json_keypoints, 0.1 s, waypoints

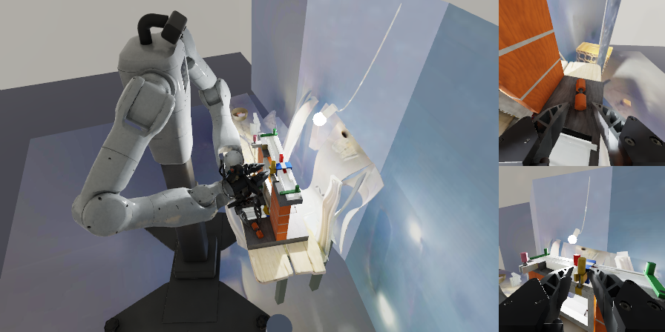R 319 -106 297, 78 63 1, 63 -78 -3, 29. L 282 -153 54, 35 -73 -59, -90 -44 0, 38. Camera 272 -894 1058, -1 73 -69, 100 1 0
{"right": {"points": [225.6, -181.7, 296.3, 303.3, -87.1, 297.7, 334.1, -124.9, 296.5]}, "left": {"points": [239.9, -65.4, 124.3, 256.2, -165.2, 53.5, 308.2, -140.0, 53.6]}}

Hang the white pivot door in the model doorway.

{"right": {"points": [225.2, -181.9, 295.8, 302.9, -87.2, 296.9, 333.8, -125.2, 295.7]}, "left": {"points": [244.5, -71.7, 116.4, 260.0, -172.1, 46.4, 312.3, -147.3, 46.2]}}
